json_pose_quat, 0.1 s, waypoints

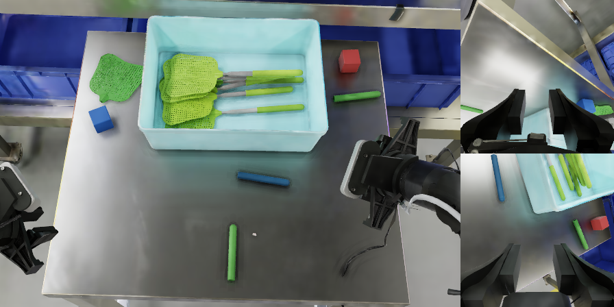R 319 -211 153, 52 27 -81, 85 -29 45, 34. L 228 286 78, 32 -35 -88, 75 66 1, 28. Camera 16 9 842, 41 -2 -91, 2 -100 3
{"right": {"position": [0.319, -0.211, 0.153], "rotation": [0.060, 0.743, 0.593, 0.303], "gripper": 0.034}, "left": {"position": [0.228, 0.286, 0.078], "rotation": [0.224, 0.402, 0.883, -0.098], "gripper": 0.028}}

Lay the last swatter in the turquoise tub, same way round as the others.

{"right": {"position": [0.288, -0.231, 0.151], "rotation": [0.004, 0.797, 0.508, 0.326], "gripper": 0.043}, "left": {"position": [0.229, 0.286, 0.078], "rotation": [0.223, 0.408, 0.880, -0.097], "gripper": 0.027}}
